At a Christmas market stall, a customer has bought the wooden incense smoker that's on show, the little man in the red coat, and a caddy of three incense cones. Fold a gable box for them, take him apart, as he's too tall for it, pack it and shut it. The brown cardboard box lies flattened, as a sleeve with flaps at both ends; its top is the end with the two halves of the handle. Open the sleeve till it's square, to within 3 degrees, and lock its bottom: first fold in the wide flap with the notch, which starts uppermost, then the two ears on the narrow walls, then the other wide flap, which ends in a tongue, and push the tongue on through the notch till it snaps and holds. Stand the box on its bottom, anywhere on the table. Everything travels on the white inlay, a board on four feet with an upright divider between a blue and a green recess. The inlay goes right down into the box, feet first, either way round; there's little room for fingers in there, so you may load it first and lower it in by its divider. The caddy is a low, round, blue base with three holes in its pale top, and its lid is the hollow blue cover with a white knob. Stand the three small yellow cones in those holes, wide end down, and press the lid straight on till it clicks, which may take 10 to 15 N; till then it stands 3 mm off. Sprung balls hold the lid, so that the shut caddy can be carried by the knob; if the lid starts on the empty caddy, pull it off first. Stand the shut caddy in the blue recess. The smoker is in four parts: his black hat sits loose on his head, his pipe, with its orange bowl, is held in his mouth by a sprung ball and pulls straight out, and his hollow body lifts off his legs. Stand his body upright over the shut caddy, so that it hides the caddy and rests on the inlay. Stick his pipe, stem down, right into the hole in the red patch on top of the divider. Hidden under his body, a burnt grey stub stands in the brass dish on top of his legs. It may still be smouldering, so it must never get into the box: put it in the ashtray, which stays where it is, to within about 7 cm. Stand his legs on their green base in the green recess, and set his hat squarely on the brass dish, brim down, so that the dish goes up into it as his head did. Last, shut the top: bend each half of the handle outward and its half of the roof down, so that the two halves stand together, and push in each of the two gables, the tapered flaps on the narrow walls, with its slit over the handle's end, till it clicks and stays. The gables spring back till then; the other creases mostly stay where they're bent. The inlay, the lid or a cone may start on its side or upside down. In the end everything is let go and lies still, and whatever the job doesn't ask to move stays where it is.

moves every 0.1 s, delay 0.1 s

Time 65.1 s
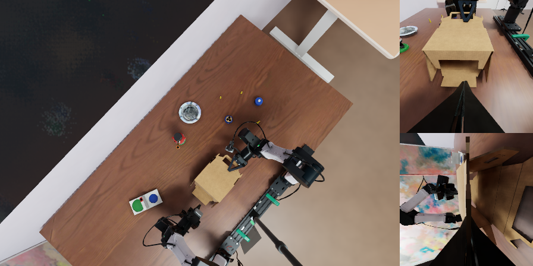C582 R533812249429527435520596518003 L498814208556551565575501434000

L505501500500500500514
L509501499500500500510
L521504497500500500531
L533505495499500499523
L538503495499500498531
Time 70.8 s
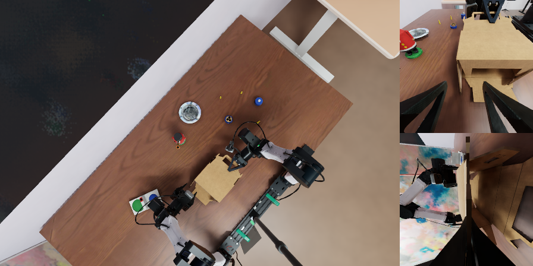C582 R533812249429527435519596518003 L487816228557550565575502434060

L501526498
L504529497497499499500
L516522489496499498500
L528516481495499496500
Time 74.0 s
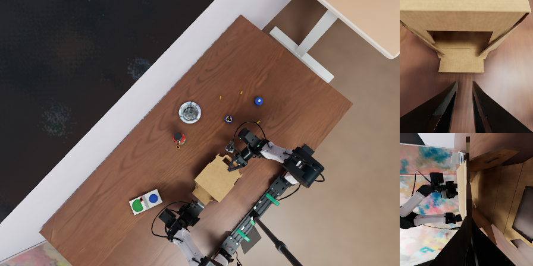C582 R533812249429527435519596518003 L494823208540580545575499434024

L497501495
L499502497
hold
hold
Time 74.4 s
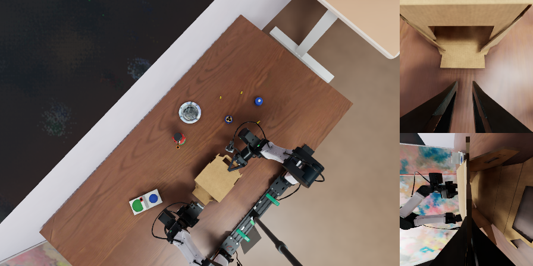C582 R533812249429527435519596518003 L493823207538582543575501433024

hold
hold
L500514505500500500516
L500528511500499500516
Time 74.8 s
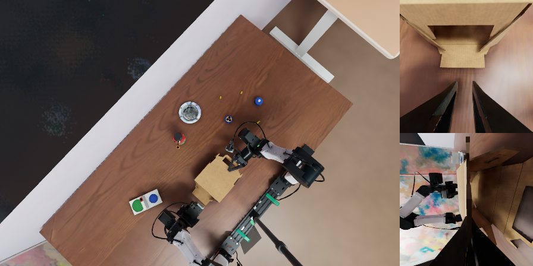C582 R533812249429527435519596518003 L492823207537582544575501433028

L504530508499499498508
L514527500496499494500
L517517500496499494500
L518512503496500495500
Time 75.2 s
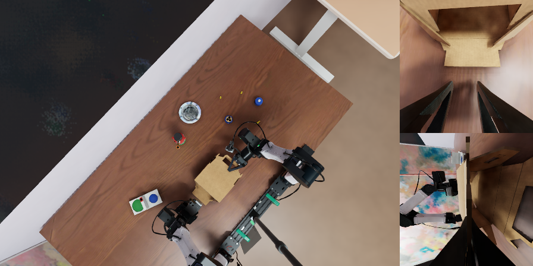C582 R533812249429527435519596518003 L490829210535582546575505434040

L519509504496499495500
L519509505497499495500
L518508504497499495500
L518506504496499495500
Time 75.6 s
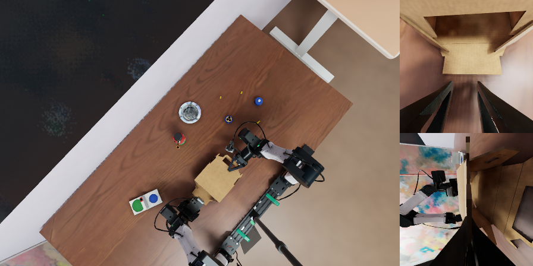C582 R533812249429527435519596518003 L492830212535582546574505433040

L517505503498499494500
L514505502500499494500
L512504501502499493500
L514504500503499491500
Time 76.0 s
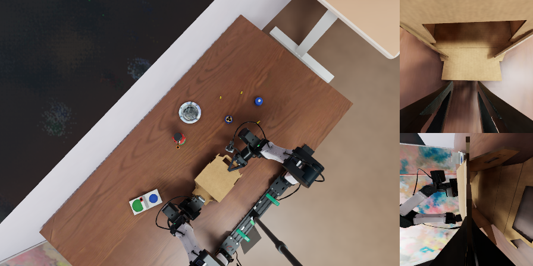C582 R533812249429527435519596518003 L493830214536582545575504434040

L515504501506499488500
L518503503510500484500
L520502505515501481500
L522500508518502479500
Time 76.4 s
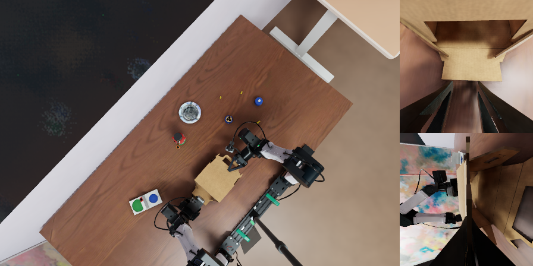C582 R533812249429527435519596518003 L493831214539578549576503435040

L524497511520502478500
L525495513521502478500
L528495514516503482500
R499502499 L530495514512503484500
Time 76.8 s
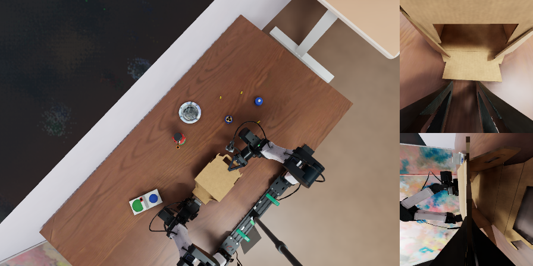C582 R533811250428526435518597519003 L493831215547565560577504436040

R499503498 L532495514509503486500
R499504497 L535495515507503485500
R499505496 L534488512506504485500
R499507496502499497498 L532482509505504485500
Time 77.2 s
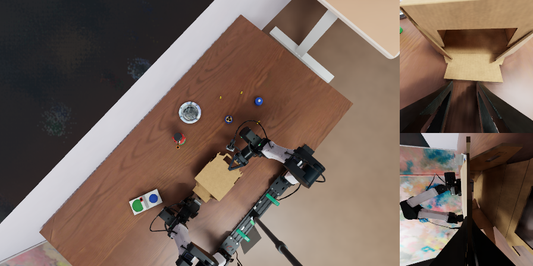C582 R533809251428523435516597516003 L494831217547560565578507437040

R499509496503500496498 L534477511505504485500
R499510496503500496498 L535473516506504486500
R499510496503500496498 L539475520506504486500
R499513497503500495498 L543479522505504485500
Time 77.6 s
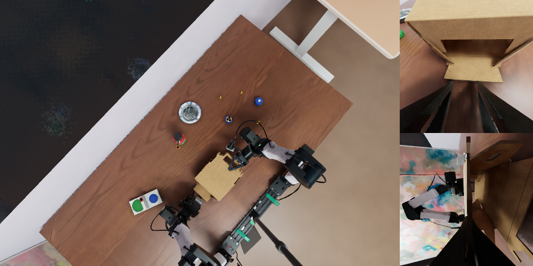C582 R533808250427521435515598515003 L495828219547559566578507438040

R500515496504500495498 L544485522504504485500
R500516497504500495498 L500500500500500500500
R499513499503500496498 L500500500500500500500
R498503501 L485502495501497504500
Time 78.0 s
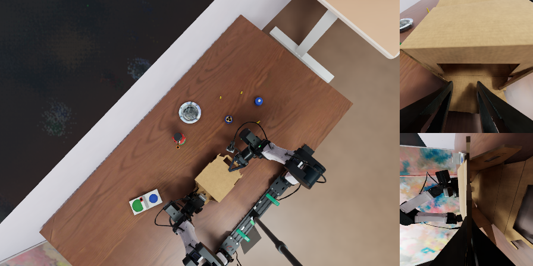C582 R533811249428526435520596517003 L499827222549557566577507437040

R497501501 L495500504503501505500
R497500501 L500500503
R498500501 L501500503
R498500502 L501499503
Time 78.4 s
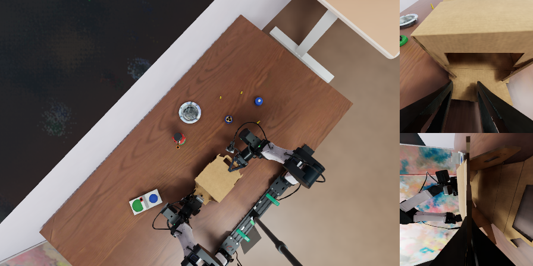C582 R533812249429527435519596518003 L496827221546558567578509438040

R498500502 L501499503
L501499502
hold
hold
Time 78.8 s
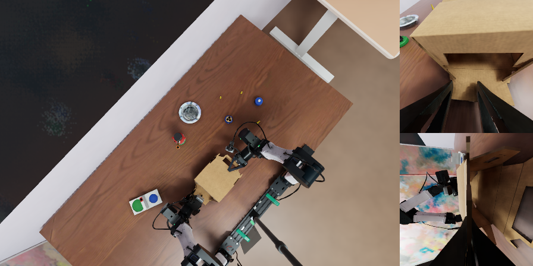C582 R533812249429527435519596518003 L496827222546558567578510438040

hold
L500498499499502498500
L499496497498503497500
L495495491498506494500
L494496485498508492500
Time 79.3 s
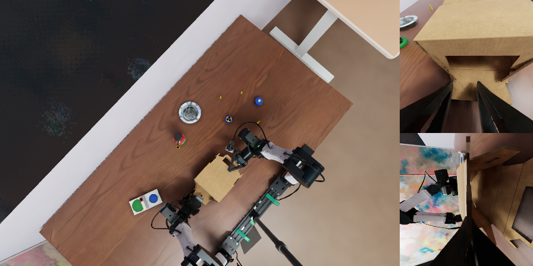C582 R533812249429527435519596518003 L496825221549559564576507436040

L490500480501506495500
L490502479506504499500
L493504480506503499500
L497508485505502498500
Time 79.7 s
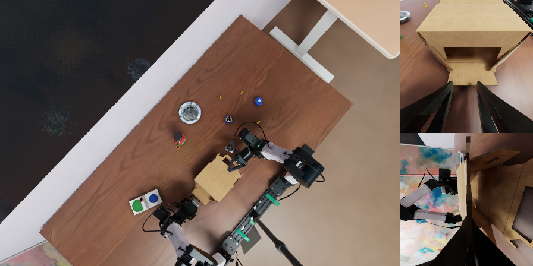C582 R533812249429527435519596519003 L493824215555558560573501432040

L499510491505501498500
L502510493503500497500
L503510495502500497500
L505510496501499496500
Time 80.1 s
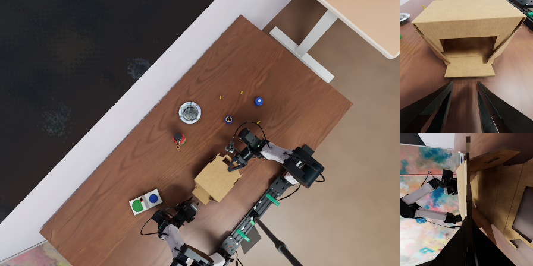C582 R533812249429527435519596519003 L492827212556557561571504430040

L506511497500499495500
L508512497500498494500
L509512496499498494500
L511509495499498493500
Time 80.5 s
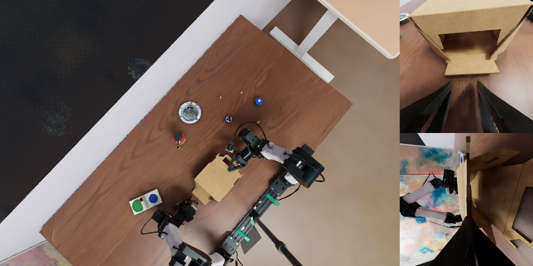C582 R533812250429527435519596518003 L491829213555557561571507430040

L511507495498498493500
L511506495498498493500
L511505495498498493500
L511505495498498492500
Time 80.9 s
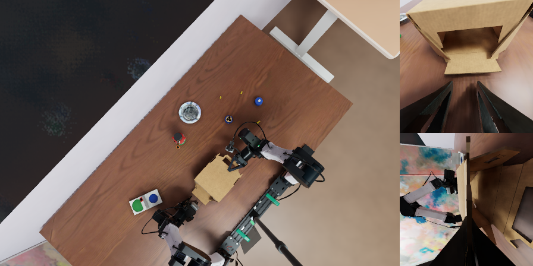C582 R532812250429527435519596518003 L491830213555557562571508430040

L511505495498498492500
L508504496498499494500
L505501498499499496500
hold
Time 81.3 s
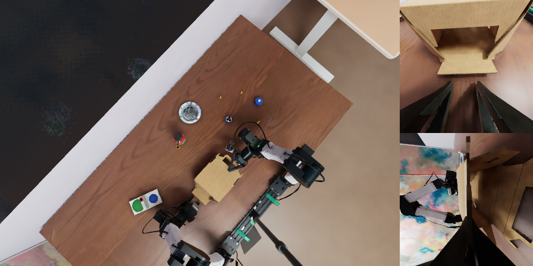C582 R532812250429527435519596518003 L493831212557555561572504430040

hold
hold
hold
hold
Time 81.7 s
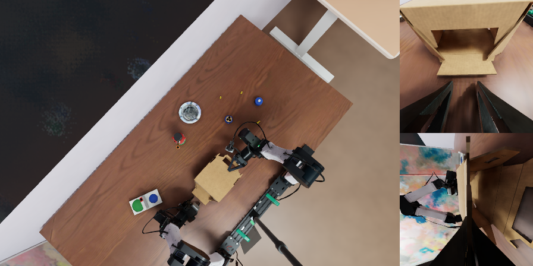C582 R532812250429527435519596518003 L493831212557554562572503431040

L500495499498500501521
L500488499497499503521
L499483499496499505530
L497478500495499507520
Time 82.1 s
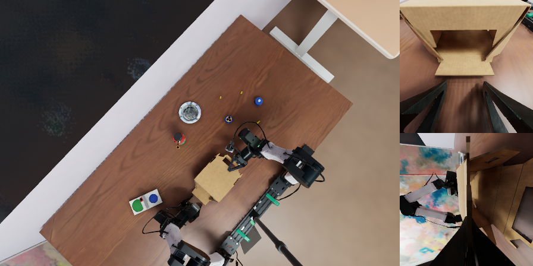C582 R532812250429527435519596518003 L494830211557554562573501432065

L499484504495500508517
L504492508495501508508
L509497510495501507512
L509497511494500506508
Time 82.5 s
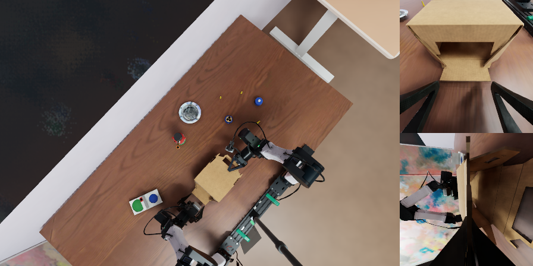C582 R532812250429527435519596518003 L495826213555559560573501432089

L507498511495500506500
L506499512496500505500
L507500511497499505500
L507500512498499505500
